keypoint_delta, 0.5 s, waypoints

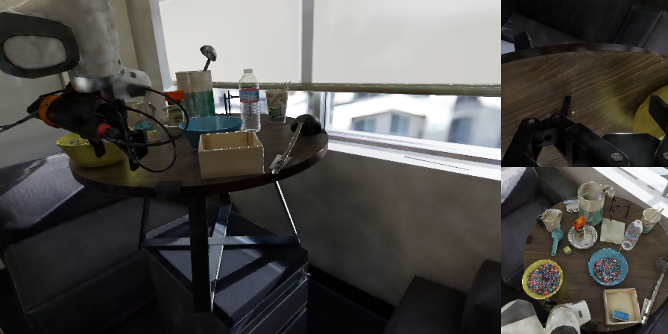R -305 202 581, -18 93 33, -91 -28 30, 88. Camera 229, -2 36 93, 100 5 0

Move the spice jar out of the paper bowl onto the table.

R506436541508500486511507499
